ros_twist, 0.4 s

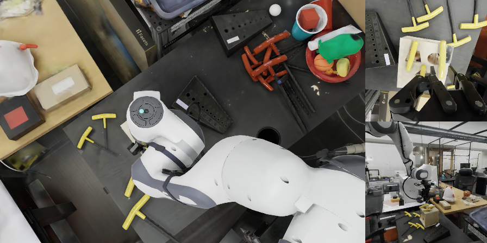R 608 79 208, -1 8 -100, 2 100 8, 32. Camera 474 108 1387, 8 -11 -99, -74 -67 1

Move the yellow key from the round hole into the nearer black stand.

twist: {linear: {x: 0.000, y: -0.001, z: -0.001}, angular: {x: 0.03, y: 0.00, z: 0.00}}
gripper: {position: 0.032}
